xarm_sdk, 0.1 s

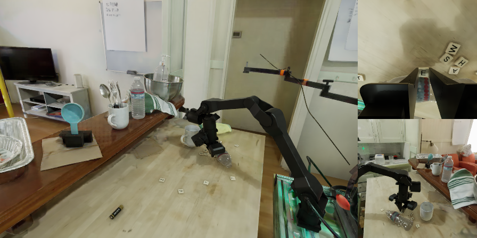R 378 -176 34, -14 -11 -98, 58 -81 1, 16. Camera 226 614 536, 35 -85 -39, -92 -40 4
arm.set_servo_cartesian([377.9, -175.7, 34.2, 179.6, 10.5, 35.6])
arm.set_gripper_position(154)

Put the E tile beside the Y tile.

arm.set_servo_cartesian([378.5, -172.5, 43.0, 179.8, 10.5, 35.3])
arm.set_gripper_position(118)
